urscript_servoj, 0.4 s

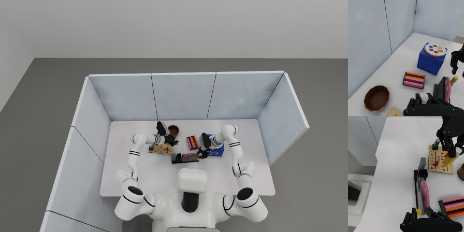R joints 52 110 -75 -63 -132 -103 103, 372 -91 136, -4 44 -90, 99 10 0, 28. L joints -37 -110 78 74 122 77 -130, 459 65 169, 34 -63 -70, -87 -49 1, 19. Camera -181 45 1381, 57 3 -82, 2 -100 -2
servoj([0.9067, 1.9207, -1.3079, -1.0961, -2.3071, -1.8017, 1.8026]) # right
rq_move(138) # right
servoj([-0.6520, -1.9280, 1.3630, 1.2860, 2.1361, 1.3463, -2.2633]) # left
rq_move(175) # left

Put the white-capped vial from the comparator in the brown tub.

rq_move(140) # right
servoj([-0.6607, -1.9896, 1.4324, 1.3220, 2.3813, 1.1539, -2.5995]) # left
rq_move(255) # left
